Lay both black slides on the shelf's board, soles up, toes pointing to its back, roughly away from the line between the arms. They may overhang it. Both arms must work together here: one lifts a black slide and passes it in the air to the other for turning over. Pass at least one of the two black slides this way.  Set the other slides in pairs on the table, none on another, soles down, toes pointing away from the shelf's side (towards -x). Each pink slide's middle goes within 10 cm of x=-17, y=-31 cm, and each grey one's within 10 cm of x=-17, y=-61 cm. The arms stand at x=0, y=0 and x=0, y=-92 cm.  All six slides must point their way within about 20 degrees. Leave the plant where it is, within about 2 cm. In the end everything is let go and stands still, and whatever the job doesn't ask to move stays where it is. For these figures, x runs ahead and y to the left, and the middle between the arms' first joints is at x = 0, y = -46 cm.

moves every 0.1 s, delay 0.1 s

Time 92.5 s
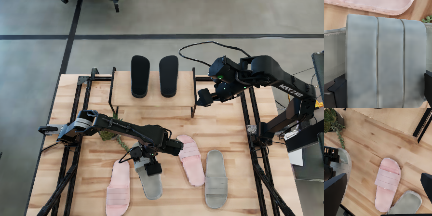C565 R538679338456590506582537542079 L482738296480597486473508596062

hold
hold
L499494499500497500490
L498488496500495498490
L496476492501489495490
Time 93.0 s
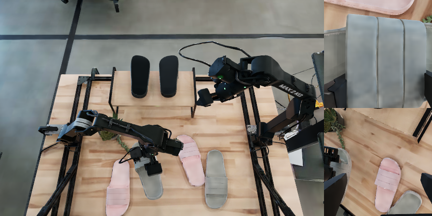C565 R538679338456590506582537542079 L482737296481597486470508595062

L494468490501485494490
L492463488500482493490
L490463489499481493490
L488463490498481493490
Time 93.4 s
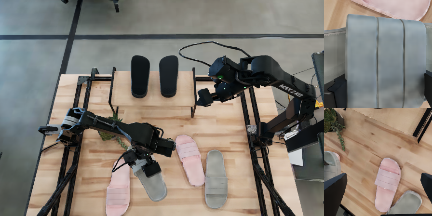C565 R538679338456590506582537542079 L479724292492598484452510587062

L487463490498481494490
L486463491497481494490
L485465492496481494490
L483465493495481494490
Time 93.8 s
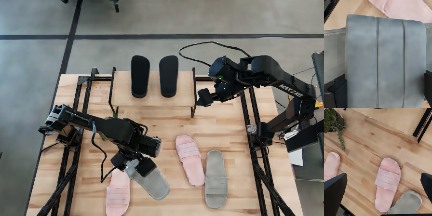C565 R538679338456590506582537542079 L474709288505598481432517571062

L481466494494482494490
L480468494493482495490
L479468496492482496490
L479469497491482496490
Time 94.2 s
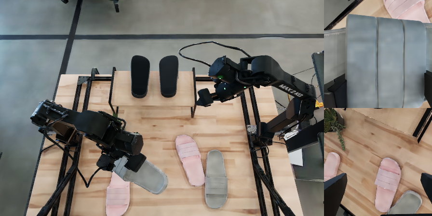C565 R538679338456590506582537542079 L467696286518595477418528550062

L477469498490482496490
L476472498490483497490
L477473499490484497490
L483481500492488498490
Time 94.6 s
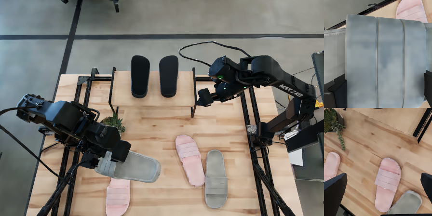C565 R538679338456590506582537543079 L458683285530591471410537524062

L488488501494492499490
L495495501498497499490
L498498500
hold
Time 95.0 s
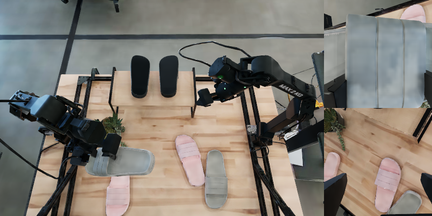C565 R538679338456590506582537542079 L454679286534588468409540513062

hold
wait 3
R498503499501498498500
R493509497502494496500
R487519493504487493500
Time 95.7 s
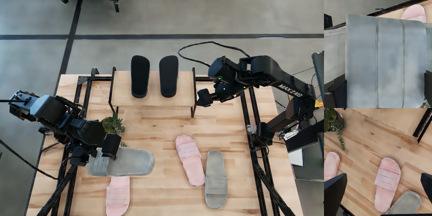C565 R538679338458590505582536544079 L454679285535588468409540513062

R481529489505481489500
R477537484506476486500
R476544480507471485500
R477549476507467484500
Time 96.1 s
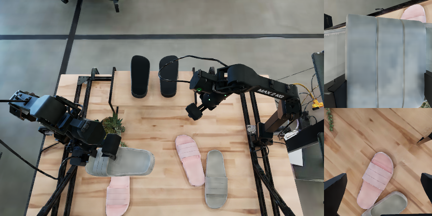C565 R530692333471596502570520568079 L454679285535588468409540513062

R480554473507465482500
R483556472506464482500
R487557470505464483500
R492556471503465483500
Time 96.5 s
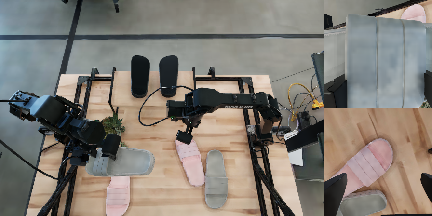C565 R523714322495600501531501595079 L454679285535588468409540513062

R497552473503467484500
R500546476502471486500
R502539480501476488500
R503529486500482491500
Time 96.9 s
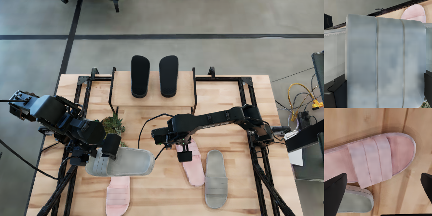C565 R523734311515599506488496599079 L454679285535588468409540513062

R502518492500489494500
R501507497500496498500
hold
hold
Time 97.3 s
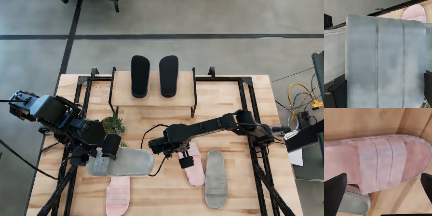C565 R524740308521597508474498597079 L454679285535588468409540513062

hold
hold
R500502500
R499504500500500499500
R500508501500501497500
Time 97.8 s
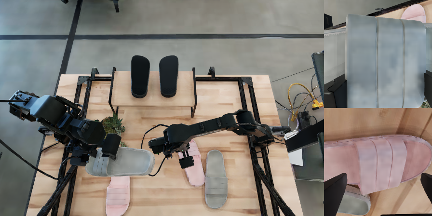C565 R523740308521598508474498597079 L454679286535588468409540513062

R500511501500502496500
R502513500500502496500
R503512500500501496500
R505513501500500496500
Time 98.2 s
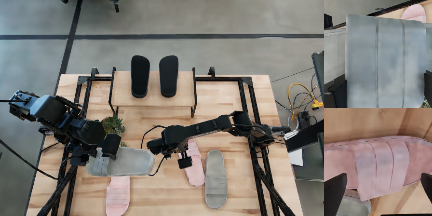C565 R524744309525596508476498597079 L454679286535588468409540513062

R505513501500500496500
R505513501501500496500
R505512501501500495500
R505513501501500496500
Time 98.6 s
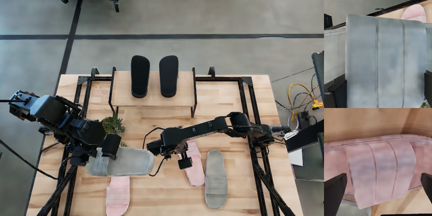C565 R525750309530595508477499597079 L454679286535588468409540513062

R504512501500500497500
R504510501
R503509501
R503506500
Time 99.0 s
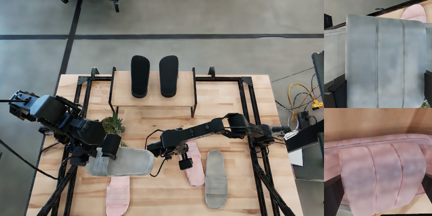C565 R527754309534594509477499597079 L454679286535588468409540513062

R501502500
R500502500500500500460
R500502500500500500460
R501500500500500500468
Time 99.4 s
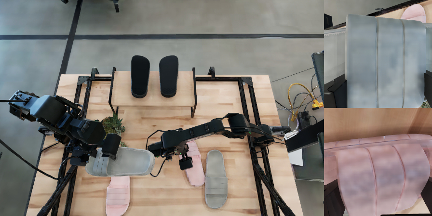C565 R528755310534594509477499597064 L454679286535588468409540513062

R501499500501500500475
R501496500500500500475
R501493500500500500475
R500482500499500503490
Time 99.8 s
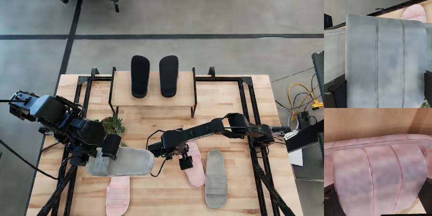C565 R528754310534594509476499597060 L454679286535588468409540513062

R499472501499500505490
R500464500499500508490
R501462500499500509490
R500471500499500507490
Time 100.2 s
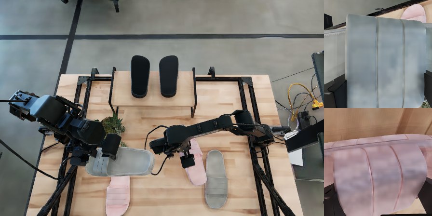C565 R527743310526596508477498597060 L454679286535588468409540513062

R500482500499500504490
R500493501
R500497500
hold
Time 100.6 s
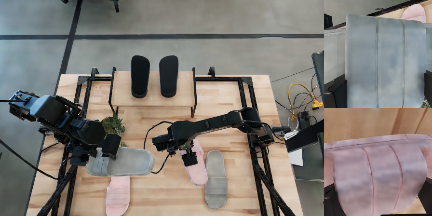C565 R527737309521598507477498597060 L454679286535588468409540513062

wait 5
R498500499500498501490
R497500498499495501490
R494498495498489502490
R491497491497484502490
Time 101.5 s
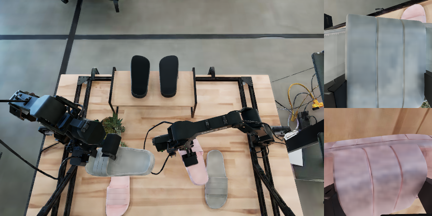C565 R527736309520598507472499596060 L454679286535588468409540513062

R490498490497481502490
R490499490496481502490
R490499491496481503490
R489499491497481503490
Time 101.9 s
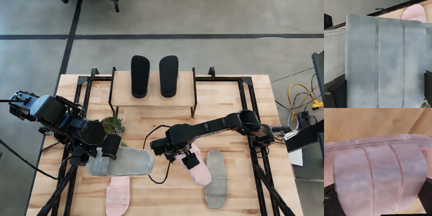C565 R523736305515599506449503586060 L454679286535588468409540513062

R489499491498480503490
R489500490498480504490
R490501491498480503490
R489500491499480503490
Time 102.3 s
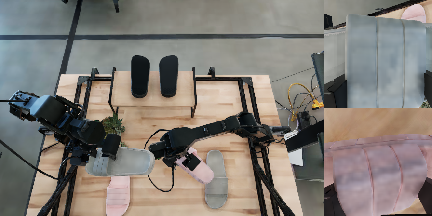C565 R519735301509599505428504569060 L454679286535588468409540513062

R489501491499480504490
R489502491499480504490
R489502490499480504490
R489501491500480504490
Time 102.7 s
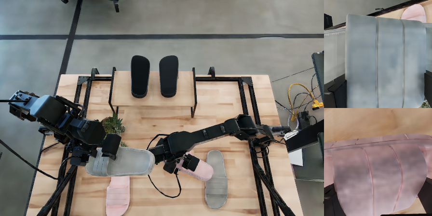C565 R515736297503600504411501546060 L454679286535588468409540513062

R489502491500480503490
R489502491501480503490
R489503492501480504490
R490503490501479504490
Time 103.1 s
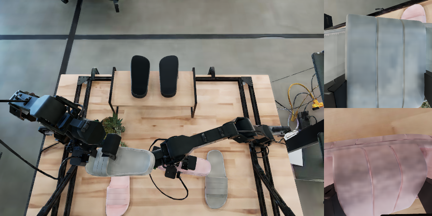C565 R510737294498600504402497520060 L454679286535588468409540513062

R490503491501480504490
R489503490502480504490
R489503491502480504490
R489504492502480504490
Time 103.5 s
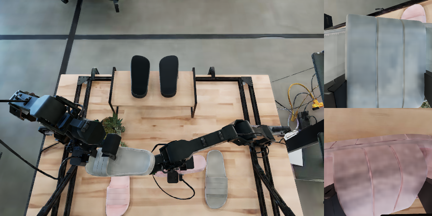C565 R506738290491600503401492492060 L454679286535588468409540513062

R489504492502481504490
R489503491503481504490
R489503491503480504490
R489503492504480504490
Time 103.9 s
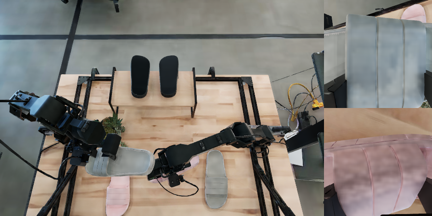C565 R502739286486599502407487465060 L454679286535588468409540513062

R489504492504481504490
R490504491504481504490
R490505490504481504490
R489504491504481505490
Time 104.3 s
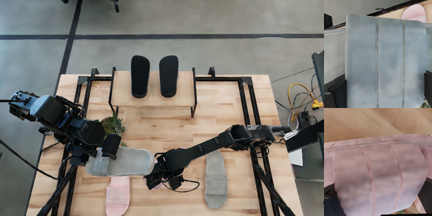C565 R498741283480598501421485441060 L454679286535588468409540513062

R489504491505481505490
R490504491505481504490
R489503491505481504490
R489503491505481505490
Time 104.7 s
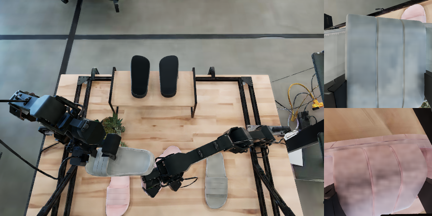C565 R494743279474597500440484421060 L454679286535588468409540513062

R489504491506481505490
R490505491506481504490
R490504491506481504490
R490504491506481505490
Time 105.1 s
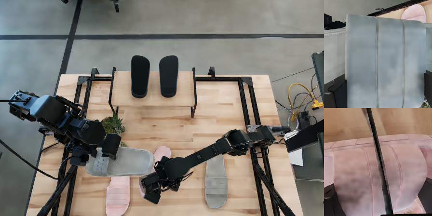C565 R490744275469595499465487407060 L454679286535588468409540513062

R489504490506481505490
R489504492507481505490
R491504492506484504490
R492506494506486503490
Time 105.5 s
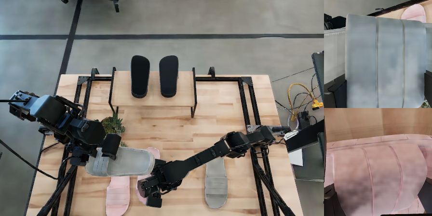C565 R485746272463593497491493401060 L454679286535588468409540513062

R495509496504492501490
R498512499502496500490
R499514500501499498490
R500513501501500497490
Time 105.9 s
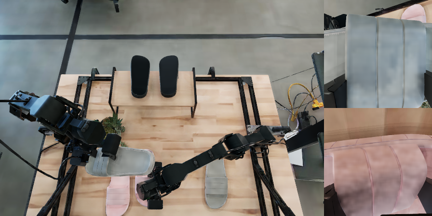C565 R484750271462593497502497400060 L454679286535588468409540513062

R500510500
R500507501501500498490
R500506500501500499520
R499502501501500500520
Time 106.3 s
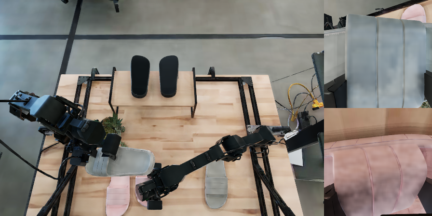C565 R484753270465594498502498400061 L454679286535588468409540513062

R500502500500500500517
R499502500
R501500501
R502495501
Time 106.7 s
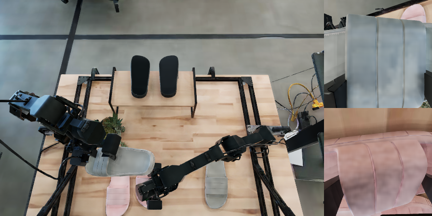C565 R483754271465594498502499400079 L454679286535588468409540513062

R507486501
R510477501
R510477501500500501500
R509479500
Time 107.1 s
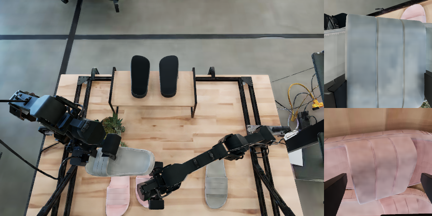C565 R486747271464593498502498400079 L454679286535588468409540513062

R505490500
R501497501
hold
hold
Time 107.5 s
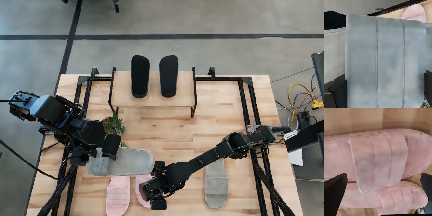C565 R487743270464593497503498400079 L454679286535588468409540513062

R501502501
hold
hold
hold
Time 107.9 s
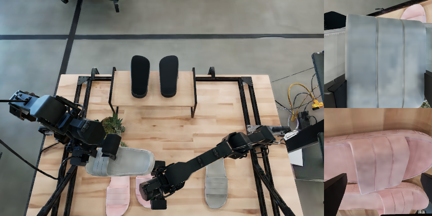C565 R488743271464593497502498400079 L454679286535588468409540513062

hold
R506497495500499500500
R522487483499496498500
R543474469497491497500
R564467461495487495500
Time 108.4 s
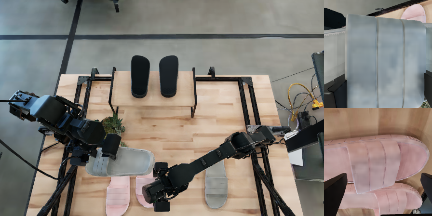C565 R493740267465594496506498400079 L454679286535588468409540513062

R580463460494484494500
R589465466495484493500
R590470475495484493500
R583477486496486493500
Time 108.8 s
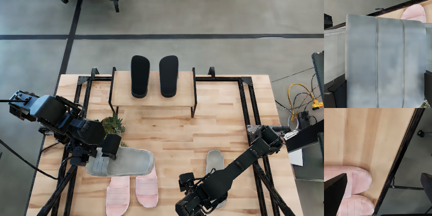C565 R525725252475595482526489404079 L454679286535588468409540513062

R566484494497489494500
R541490498498494497500
R517497500499497498500
R503499500
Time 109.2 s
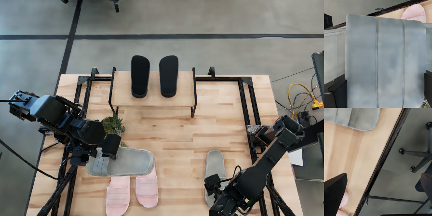C565 R547718250484596476537483409079 L454679286535588468409540513062

hold
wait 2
L501501499499499501490
L507502499499496501490
L513505496498493502490
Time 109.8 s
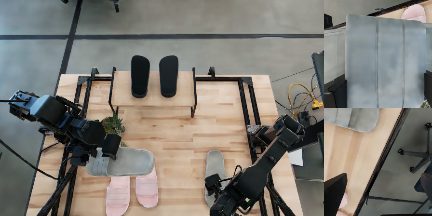C565 R547718250485596476537483409079 L455679285535588468409540512062

L520508495498489503490
L526511493497486504490
L532513492496483504490
L536516490495481504490
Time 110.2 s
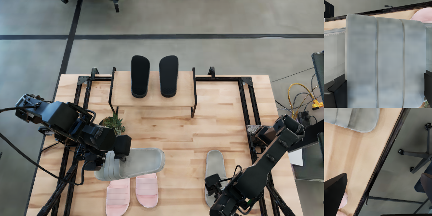C565 R547718250485596476537483409079 L463683283536589471407536496062

L540520490495478505490
L543523489494476505490
L545526489493474505490
L545531489493473505490
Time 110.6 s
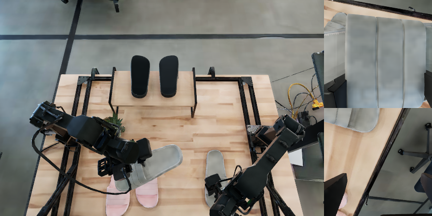C565 R547718250485596476537483409079 L479692279538589476411528465062

L544534489493473504490
L544538490493472504490
L543539491492472504490
L541541492492472503490
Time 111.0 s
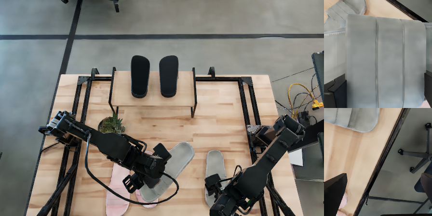C565 R547718250485596476537483409079 L496706275540590483430519431062

L538542493492473502490
L535542494493474502490
L531541495493475501490
L527539496493477501490
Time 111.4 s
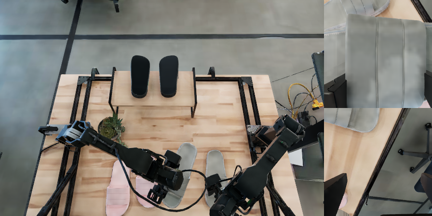C565 R547718250485596476537483409079 L511724273542590490460509409062

L524538497493479500490
L520534498494481500490
L516530499495484500490
L513524499496487500490
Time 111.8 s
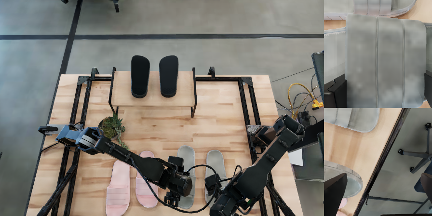C565 R547718250485596476537483409079 L519739272544590496487501401062

L509518499497491500490
L505509500499495500490
L502503500
hold
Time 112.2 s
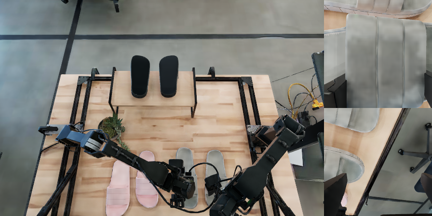C565 R547718250485596476537483409079 L522745272544590498498499400062

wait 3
L500502500
L500504501
L500508500499499499490
L500512500
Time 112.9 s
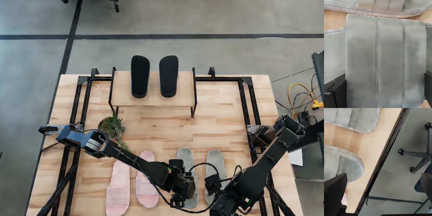C565 R547718250485596476537483409079 L522747272544590498498499400062

L500512500
L500511500
L501509499
L501507499
